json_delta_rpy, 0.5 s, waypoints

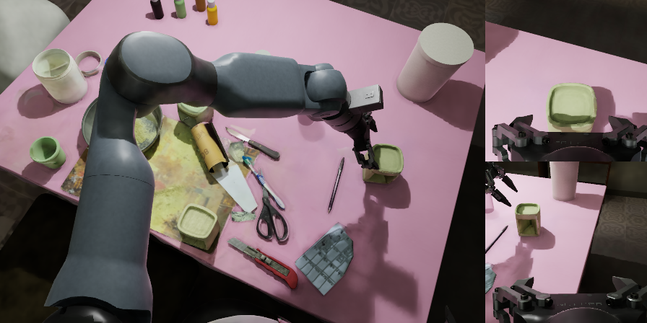R 305 -327 176, 79 22 -58, 28 -96 2, 103. L 593 -66 125, 20 -58 -79, -95 -32 0, 102. Camera 91 72 971, 36 17 -92, 41 -91 0

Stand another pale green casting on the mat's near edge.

{"left": {"position": {"x": 8.2, "y": -36.9, "z": -46.3}, "rotation": {"roll": 0.1, "pitch": -0.4, "yaw": -0.6}, "grip": 1.00}}
